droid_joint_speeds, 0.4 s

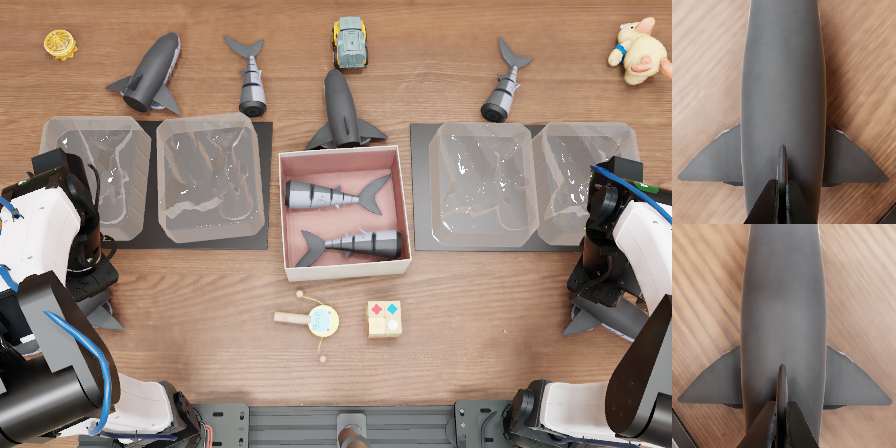R joints -16 90 51 -59 22 109, 189 -376 74, -23 -32 -92, -83 56 1, 5. L joints 23 96 57 -59 -23 -109, 200 404 72, -27 31 -91, 77 64 -1, 5. Camera 28 38 907, 31 -2 -95, -1 -100 1

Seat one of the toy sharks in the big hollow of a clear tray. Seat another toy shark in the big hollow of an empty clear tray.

[0.05, -0.20, 0.44, -0.49, 0.03, -0.37, 1.00, -0.03, -0.18, 0.38, -0.44, -0.02, 0.18, 1.00]
